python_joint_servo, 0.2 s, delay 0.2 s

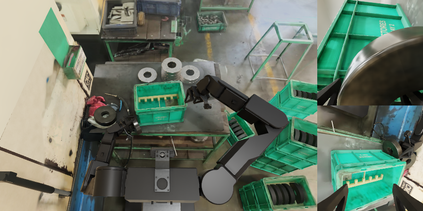R joints -102 46 93 -98 49 32 -75, 435 -155 365, -13 48 -87, -25 83 49, 61. L joints 5 -26 -10 90 -61 -6 48, 437 171 118, 55 -83 -4, -10 -2 -99, 76. Camera -116 11 1245, 51 1 -86, 1 -100 0
right.servo_j([-1.781, 0.810, 1.626, -1.703, 0.851, 0.560, -1.307])
right.gripper.move(0.061)
left.servo_j([0.093, -0.458, -0.174, 1.562, -1.070, -0.111, 0.835])
left.gripper.move(0.076)

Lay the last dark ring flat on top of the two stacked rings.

left.servo_j([0.110, -0.457, -0.175, 1.560, -1.072, -0.109, 0.836])
left.gripper.move(0.075)
